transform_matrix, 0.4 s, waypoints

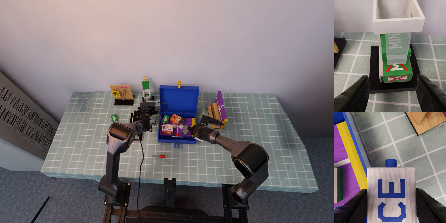R 301 -137 83, 34 -14 -93, -38 -93 0, 48. L 496 181 53, 87 4 -49, 5 -100 1, 48. Camera -126 20 1053, 50 3 -86, 2 -100 -2
right matrix: 0.859 -0.379 0.345 0.301 -0.351 -0.926 -0.143 -0.137 0.373 0.002 -0.928 0.083; gripper: 0.048
left matrix: 0.492 0.053 0.869 0.496 0.031 -0.999 0.043 0.181 0.870 0.006 -0.493 0.053; gripper: 0.048

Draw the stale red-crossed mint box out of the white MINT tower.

right matrix: 0.858 -0.374 0.353 0.265 -0.348 -0.928 -0.137 -0.183 0.379 -0.005 -0.925 0.053; gripper: 0.043
left matrix: 0.497 0.047 0.867 0.509 0.037 -0.999 0.033 0.180 0.867 0.016 -0.498 0.044; gripper: 0.049
